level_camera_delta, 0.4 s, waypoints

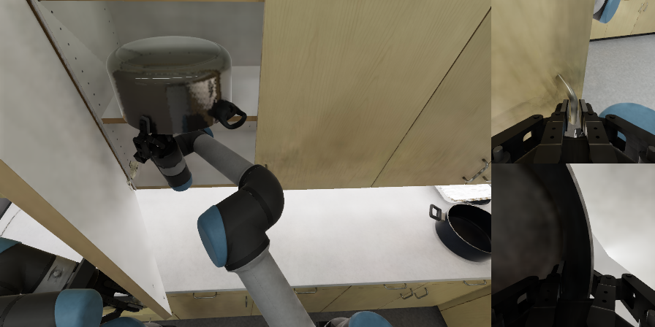R -217 349 448, -6 -99 -13, -40 14 -90, 15. L -243 633 135, 71 70 -9, -12 0 -99, 14. Camera 1074, 1 75 67, 100 -2 0

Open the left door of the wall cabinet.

R499507502498500501485 L500500500500500500499
